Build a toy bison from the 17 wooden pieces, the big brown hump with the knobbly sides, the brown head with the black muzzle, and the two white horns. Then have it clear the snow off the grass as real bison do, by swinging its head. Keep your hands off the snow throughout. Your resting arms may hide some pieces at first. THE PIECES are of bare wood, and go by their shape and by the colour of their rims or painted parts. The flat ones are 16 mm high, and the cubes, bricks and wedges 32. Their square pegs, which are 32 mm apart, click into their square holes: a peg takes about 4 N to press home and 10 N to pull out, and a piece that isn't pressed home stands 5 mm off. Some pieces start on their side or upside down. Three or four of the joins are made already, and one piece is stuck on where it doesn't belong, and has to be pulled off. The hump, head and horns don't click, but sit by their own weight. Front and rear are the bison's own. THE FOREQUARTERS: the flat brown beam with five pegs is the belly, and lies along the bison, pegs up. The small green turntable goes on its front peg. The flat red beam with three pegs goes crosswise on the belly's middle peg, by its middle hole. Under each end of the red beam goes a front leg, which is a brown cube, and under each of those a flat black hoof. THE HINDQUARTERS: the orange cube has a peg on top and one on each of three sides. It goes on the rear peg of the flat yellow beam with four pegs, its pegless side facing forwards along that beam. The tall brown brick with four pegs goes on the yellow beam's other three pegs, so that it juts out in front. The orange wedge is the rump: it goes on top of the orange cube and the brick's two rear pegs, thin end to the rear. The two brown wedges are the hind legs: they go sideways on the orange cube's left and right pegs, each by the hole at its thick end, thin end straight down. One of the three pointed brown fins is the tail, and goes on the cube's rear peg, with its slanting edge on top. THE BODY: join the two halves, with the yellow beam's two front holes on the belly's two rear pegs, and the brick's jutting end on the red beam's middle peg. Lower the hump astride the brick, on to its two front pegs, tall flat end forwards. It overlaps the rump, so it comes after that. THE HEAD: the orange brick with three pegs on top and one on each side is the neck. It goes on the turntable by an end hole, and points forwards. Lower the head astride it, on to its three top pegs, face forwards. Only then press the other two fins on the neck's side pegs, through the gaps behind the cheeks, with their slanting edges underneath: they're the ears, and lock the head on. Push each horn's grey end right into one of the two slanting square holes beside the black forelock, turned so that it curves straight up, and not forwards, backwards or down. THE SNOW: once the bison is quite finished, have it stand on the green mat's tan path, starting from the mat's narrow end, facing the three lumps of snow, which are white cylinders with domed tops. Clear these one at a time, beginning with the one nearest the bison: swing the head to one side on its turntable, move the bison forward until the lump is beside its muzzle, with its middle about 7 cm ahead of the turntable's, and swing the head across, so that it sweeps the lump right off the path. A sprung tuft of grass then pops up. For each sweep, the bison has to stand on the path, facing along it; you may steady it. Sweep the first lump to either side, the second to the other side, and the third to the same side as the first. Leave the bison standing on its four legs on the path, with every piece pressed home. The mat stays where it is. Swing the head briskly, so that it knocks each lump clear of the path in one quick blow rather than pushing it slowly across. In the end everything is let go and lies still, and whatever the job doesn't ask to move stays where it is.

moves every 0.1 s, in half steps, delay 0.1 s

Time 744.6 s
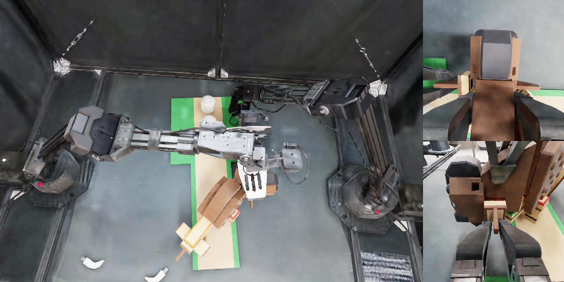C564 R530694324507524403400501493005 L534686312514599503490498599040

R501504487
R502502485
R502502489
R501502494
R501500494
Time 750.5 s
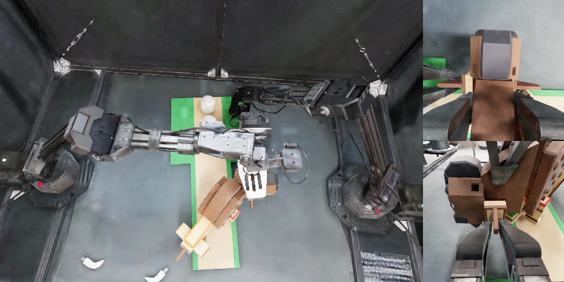C564 R530694322507525403400501493005 L534686312514599503489498599040

R500500493
R501500491
R503500492
R501500494
R501500494
R501500491
R500500493
R501500494
R501500494
R501500494
R501500494
R501500494
R500500512
R499500532
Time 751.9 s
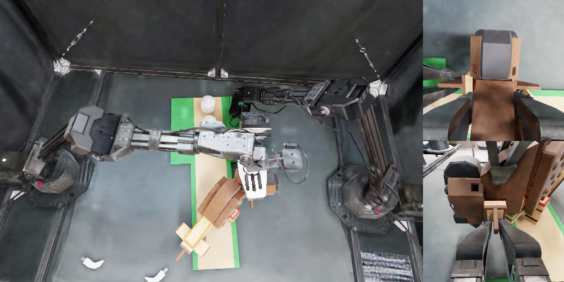C564 R530694322506524403400500493005 L534686312514599503489498599040

R500492549
R504494557
R505496553500502496496
R503506521
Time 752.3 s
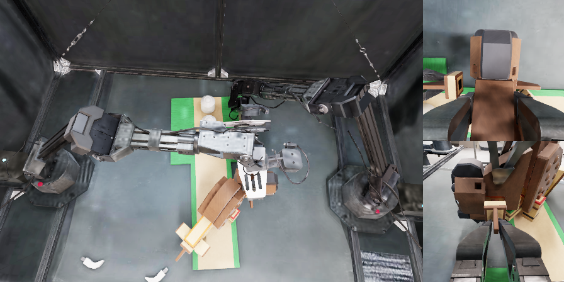C564 R530691328508524403400499492005 L534686312514599504489498599040

R502514497
R501518484
R502514485
R502512485
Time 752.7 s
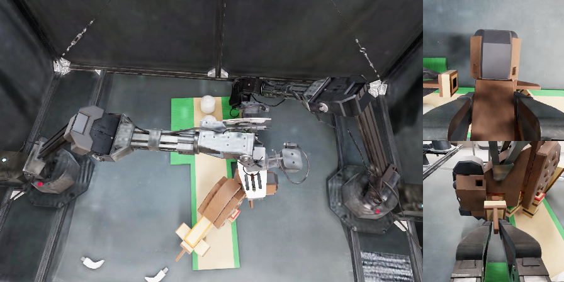C564 R530692329507525403400500493005 L534686312514599504489498599040

R502510485
R501508484
R501508484
R501506484
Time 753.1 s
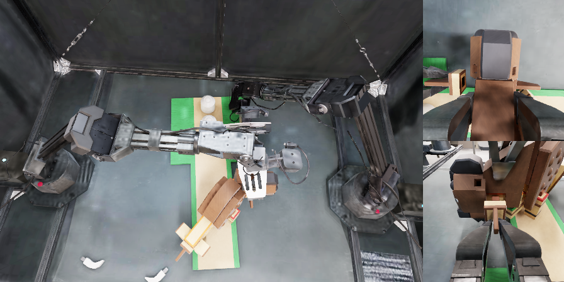C564 R530694326507524403400501493005 L534686312514599504489498599040

R500504488
R501502494
hold
hold
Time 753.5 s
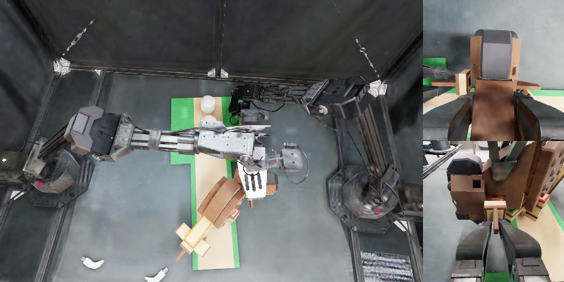C564 R530694325507524403400502493005 L534686312514599504489498599040

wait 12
R499502494
R496506491
R497506489
R498504492
hold
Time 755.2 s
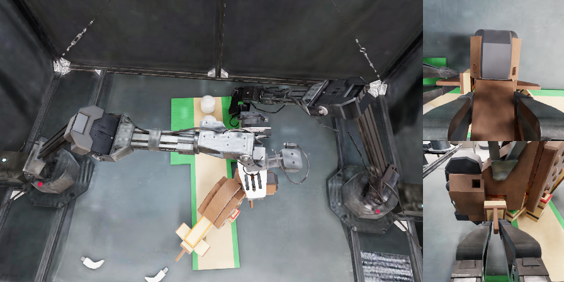C564 R530695323508524403400502493005 L534686312514599503489498599040

R498500492
R499498487
R499498490
R500498493
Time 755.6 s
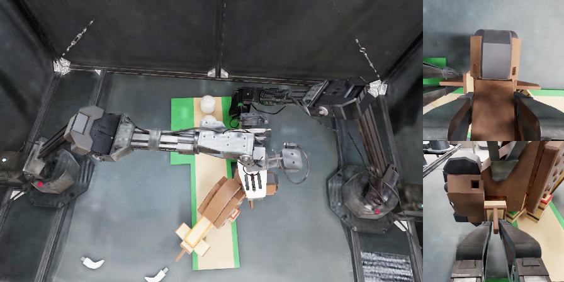C564 R530695322507524403400502493005 L534686312514599503489498599040

R500498493
R499500494
R499500494
R499500494
R499500494
R500500493
R500498493
R499500494
R499500494
R499498494
R499498494
R499498494
R500500496
R501498498498496499496
R501498498
R503502499
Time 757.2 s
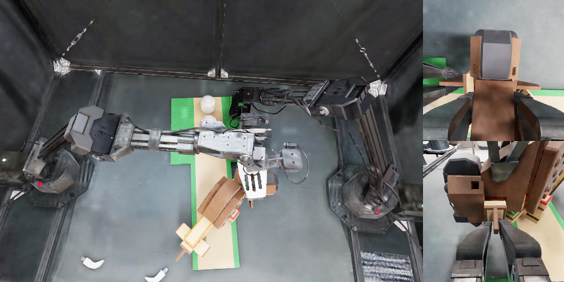C564 R530695322507525403400501493005 L534686312514599503489498599040

R502504501503498499496
R501506506
R499504506
R497504508502502501496
R496502507
R496500507500504500496
R496500507
R499498506497502501496
R500498507
R502496508498500499496
R503498507
R505500508498498499496
R505502508
R505504508501498498496
R504506509503500499496
R500508507
R499506506503502499496
R496506507502504501496
R494504506
R494500506500504500496
R494498506
R496496507497502501496
R497494508
R502496508497500498496
R505496508
R509500508498498499496
R507504507501498498496
R506506509
R505508508503500499496
R500510507504500500496
R500506507503502499496
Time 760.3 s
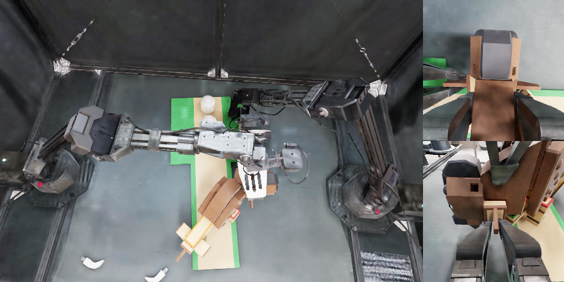C564 R530695321508524403400501492005 L534686312514599503489498599040

R497500508500502500496
R500500504
R502502501
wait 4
R498502503
hold
hold
R500502500500500500509
R501502498
hold
hold
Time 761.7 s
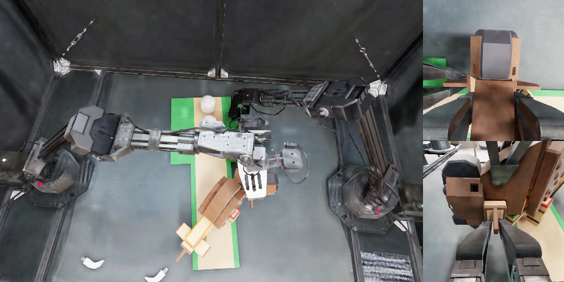C564 R530695321508524403400501492006 L534686312514599503489498599040

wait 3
R497498479498498499500 L501500517502498501490
R493496458496494500500 L501500532506496501490
R492494441496488500500 L502500546509494501490
R492494445496488500509 L505498545508494498490
R494494454496488500500 L505500548508492498490
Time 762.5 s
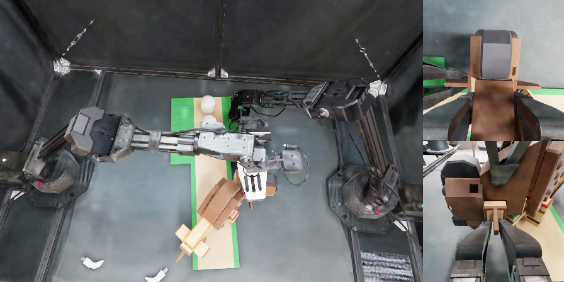C564 R529695319508524403400501492006 L534686311513599504490498599040

R494494464497490501500 L507502554507492500490
R494494468497492501500 L507500556507492500490
R495494466497492501500 L506500558508492498490
R495494466497492501500 L507500556507490497490
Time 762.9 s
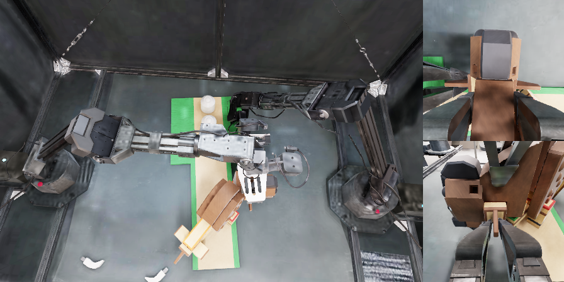C564 R529695318509524403400501491006 L533686310513599504491497600040

R495494466497492501500 L506500558507490497490
R494494468497492501500 L504498557507492497490
R495494466497492501500 L504498557508492498490
R494494468497492501500 L506498558507492500490
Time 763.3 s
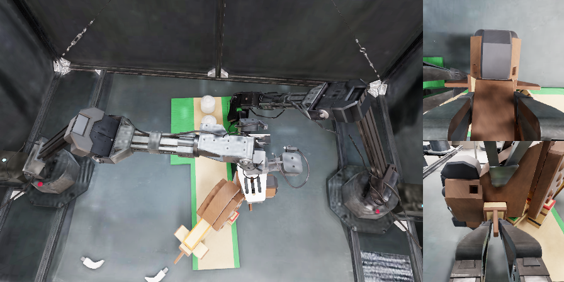C564 R529695318509524403400501491006 L534686310514599504491498600040

R494494468497492501500 L504500557507492500490
R496494469497492501500 L504500557507490500490
R494494468497492501500 L507500556507492497490
R500500500500500500500 L500500500500500500490
hold
L500500507
L501500506
L501500506
R500500500 L501500506
L501500506
L501502506
L501502506
L502500504
L501500506
L501502506
L501502506
L502500504
L501500506
L501500506
L501502506
L501502506
L500502507
L501500506
L501500506
L501502503
L502500501
L501500503
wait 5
R498500492 L501500506
R497498486500496500500 L501500510
R497498479497494501500 L500500514503498499490
R495496474497494501500 L502500520
R496496469497492501500 L501500524504496500490
R493496465497492501500 L501500529506496501490
R492496460496490500500 L503500533506496499490
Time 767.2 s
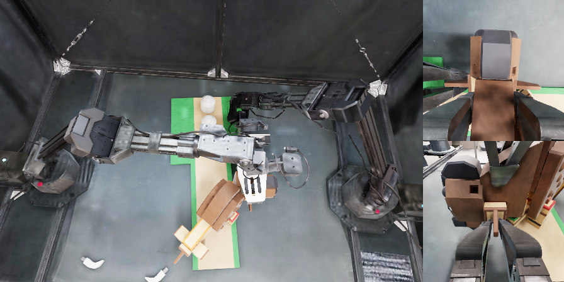C564 R529695317509524403400501491006 L533686310513599504491497600040

R493496455494490501500 L502500539506494499490
R492494457494490501500 L503500544506494499490
R490494456494490501500 L503498544506494499490
R492494457494492501500 L504500547504494500490
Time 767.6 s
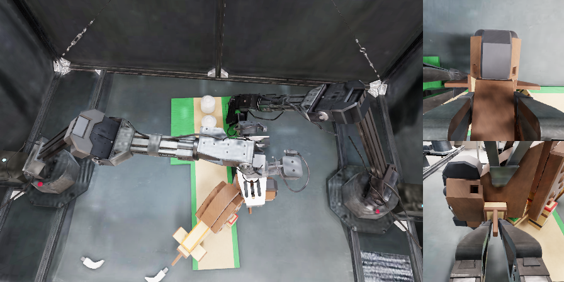C564 R529695316511523403401501489006 L533686308513599504491497600040

R490494459496492500500 L503498549504494500490
R494496472496496500500 L504500547504494500490
R496498483 L505500545504494500490
R496498491497500501500 L505500541503494499490
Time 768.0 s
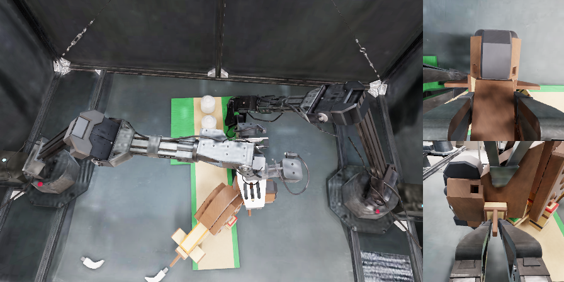C564 R529695314512523403401501488006 L533686307513599504492497600040

R497498493 L505500541503494499490
R498498499 L504498538
R500500504498502499500 L503498533503496499490
R502500508500504500500 L503500530
R501500513 L504498528501496498490
R501500513 L502500527
R501500513 L502500527
R500500512 L502498527
R501500510 L501498524
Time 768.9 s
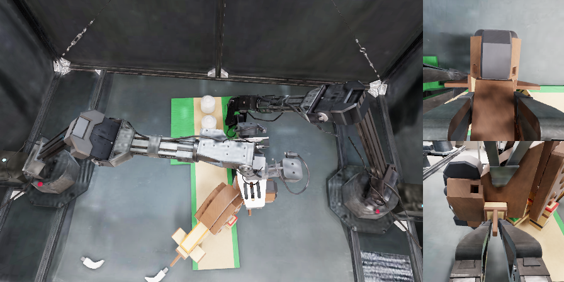C564 R529695315512523403401501488006 L533686307513599504492497600040

R501500510 L501498524
R501500510 L501498524
R501500510 L501498524
R501500510 L501498524
R499500509 L501498524
R499500506 L501498522
L502498520
L501498517
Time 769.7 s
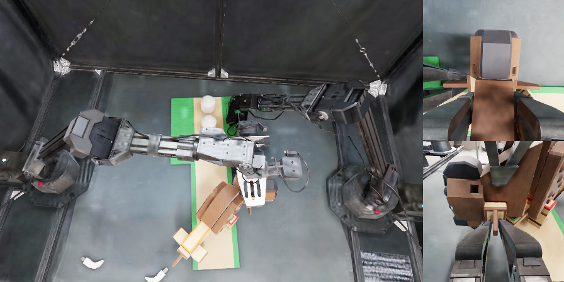C564 R529695316510523403401501490006 L533686308513599504491497600040

L501498517
L501498517
L501498517
L501498517
L501498517
L501498517
L501498517
L500498514
L500498514
L501500513
L499498513
L500498514
L501498513
L501498513
L501498513
L501496513
L501498513
L501496513
L501498513
L501498510
L501498513
L501496510
L501500510
L501498513
L501498513
R503500499498508499500 L500498507
R500500500497516501500 L498502499500500500490
R500500493497512501500 L500500504
